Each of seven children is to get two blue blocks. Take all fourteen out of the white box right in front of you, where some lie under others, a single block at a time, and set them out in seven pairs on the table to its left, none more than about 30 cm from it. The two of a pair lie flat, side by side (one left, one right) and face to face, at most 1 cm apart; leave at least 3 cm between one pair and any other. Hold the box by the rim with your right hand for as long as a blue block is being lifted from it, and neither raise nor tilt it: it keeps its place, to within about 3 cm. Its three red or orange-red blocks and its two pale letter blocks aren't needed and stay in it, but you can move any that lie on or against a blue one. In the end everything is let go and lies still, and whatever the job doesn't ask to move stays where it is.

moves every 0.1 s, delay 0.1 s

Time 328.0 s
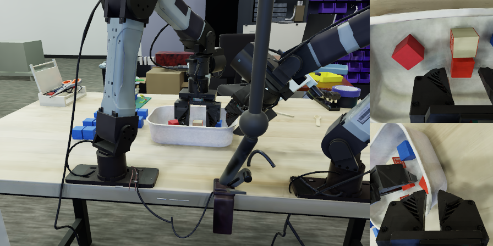C521 R533576435474571565562564454016 L511584451501600499598499481049

L526450512509505491494
L533466512508507492494
L531483509506507494500
L532494510505507494500
L530500513505505494500
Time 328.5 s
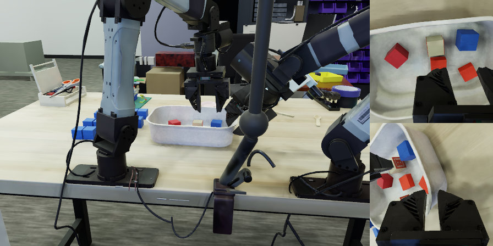C521 R533576435474571565562564454016 L520570457510599509597492476044

L527498514505504494500
L523501511505503495500
L517503507504503496500
L514507504503502497500
L510509502501502498500
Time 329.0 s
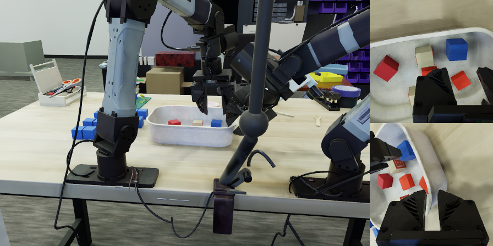C521 R533576435474571565562564454016 L525573459514598511596490473044

L506510502
L504509503501500499500
L502508505
L501507505501499499500
L501506506
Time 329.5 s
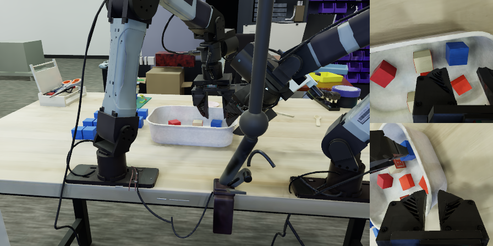C521 R533576435474571565562564454016 L525576459514598510596490472044

L501504507
L502503505
L503502503
L503502502
L503502502
L503502502
L503502502
L503502502
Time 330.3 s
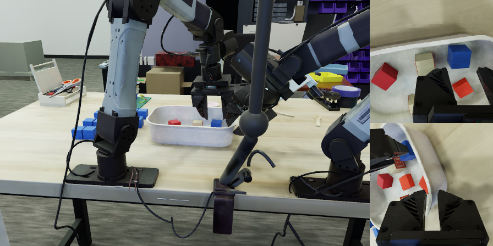C521 R533576435474571565562564454016 L525577460514598511596489473044

L502501501
L502501501
hold
hold
hold
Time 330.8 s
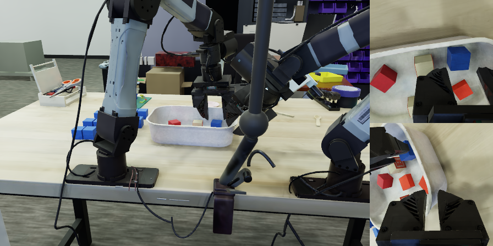C521 R533576435474571565562564454016 L525577461515598511596489473044

hold
L502504502
L503508504
L503508504
L503508503
L502507502
L501506502
L501506501
